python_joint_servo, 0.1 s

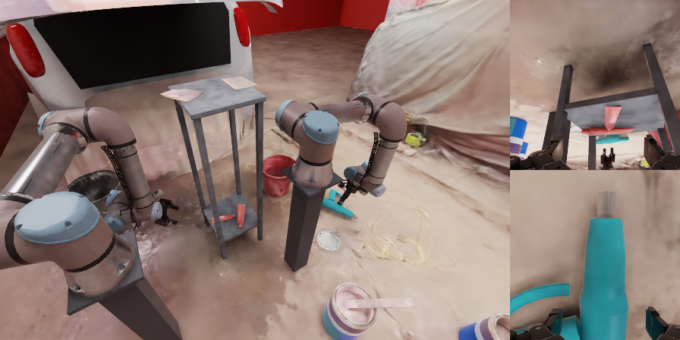R joints -3 7 78 -157 -82 -115, 147 -830 94, 16 30 -94, -38 90 22, 88. L joints 71 -4 106 -191 -143 92, 392 132 303, -27 -76 -60, 94 -34 0, 87. Camera -452 149 1213, 67 -38 -64, -50 -86 -2
right.servo_j([-0.052, 0.120, 1.363, -2.739, -1.438, -2.001])
right.gripper.move(0.088)
left.servo_j([1.242, -0.073, 1.851, -3.329, -2.492, 1.611])
left.gripper.move(0.087)

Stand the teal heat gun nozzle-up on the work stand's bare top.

right.servo_j([-0.032, 0.231, 1.279, -2.770, -1.429, -1.981])
